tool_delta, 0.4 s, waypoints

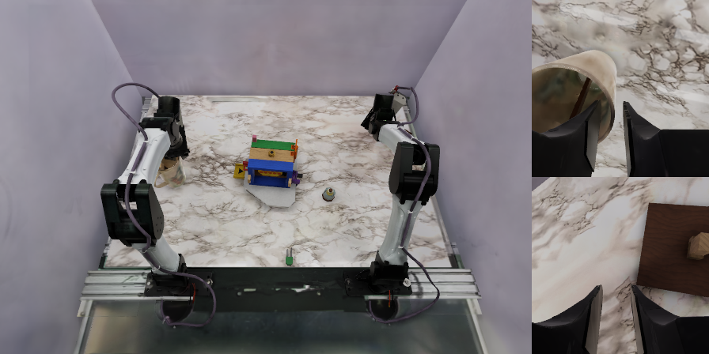R 422 889 747, 33 59 74, 84 17 -51, 30. L -284 813 545, -16 88 44, 97 6 23, 22. Camera 951, 1 87 50, 100 -1 0

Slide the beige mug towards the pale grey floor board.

R513557500480510496501 L500500500500500500499
